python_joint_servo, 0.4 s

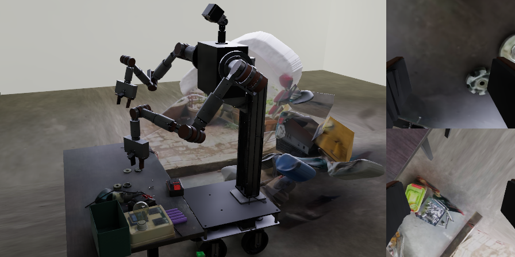R joints -71 48 100 -120 48 122 -13, 572 -443 228, 25 2 -97, 62 -77 15, 72. L joints -125 -90 141 -75 -28 96 -92, 607 156 66, 0 -1 -100, 50 -86 1, 56. Torso joints 581. Base. Camera 895 1814 873, -32 -88 -34, -94 34 0
right.servo_j([-1.248, 0.845, 1.750, -2.091, 0.846, 2.128, -0.230])
right.gripper.move(0.072)
left.servo_j([-2.183, -1.569, 2.463, -1.310, -0.492, 1.669, -1.604])
left.gripper.move(0.056)
torso.move(0.581)
base.move(0.000, 0.000, 0.000)

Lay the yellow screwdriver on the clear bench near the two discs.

left.servo_j([-2.116, -1.306, 2.354, -1.572, -0.579, 1.757, -1.520])
left.gripper.move(0.055)
base.move(0.000, 0.000, 0.003)
